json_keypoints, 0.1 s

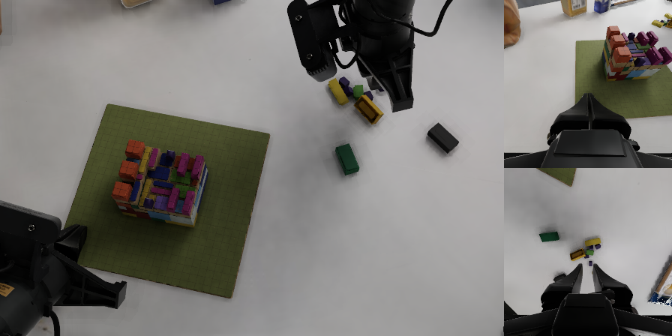R 352 -224 53, -1 -12 -99, 100 -9 0, 18. L 271 132 13, 62 -39 -68, -54 -84 0, 0. Camera 8 -3 688, 39 -9 -92, -27 -96 -2
{"right": {"points": [353.5, -210.3, 172.4, 333.1, -222.6, 53.3, 370.6, -225.9, 53.2]}, "left": {"points": [196.9, 179.7, 94.7, 265.9, 123.9, 13.3, 276.7, 140.8, 13.3]}}

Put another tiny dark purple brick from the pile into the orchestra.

{"right": {"points": [355.2, -218.4, 167.2, 334.3, -233.0, 48.3, 373.2, -235.7, 48.2]}, "left": {"points": [195.4, 180.5, 92.9, 262.2, 126.0, 8.9, 272.9, 142.9, 8.8]}}
